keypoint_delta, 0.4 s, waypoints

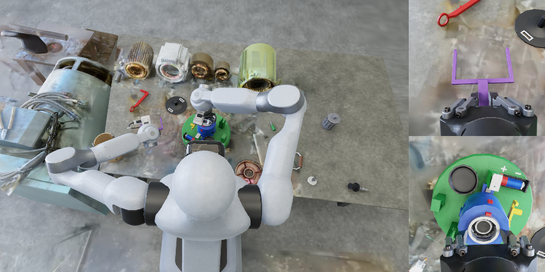R 25 1127 681, 7 97 24, -96 0 27, 61. L -275 1242 663, -12 87 48, 97 0 24, 18. Camera 1291, 1 89 46, 100 -1 0

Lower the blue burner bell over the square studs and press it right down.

R500506500461500510539501488 L500500500483500496517500504
